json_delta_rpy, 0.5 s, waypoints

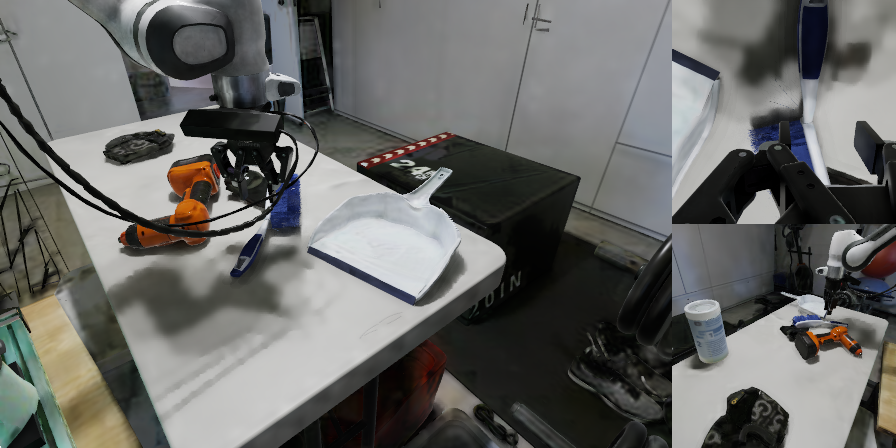R 480 -21 96, 0 0 -100, -57 82 0, 51. Camera 151 -583 450, 57 61 -55, 73 -69 -2

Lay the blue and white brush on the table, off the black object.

{"arm": {"position": {"x": -3.4, "y": -3.9, "z": -72.9}, "rotation": {"roll": -0.4, "pitch": -0.2, "yaw": -1.1}, "grip": 0.59}}
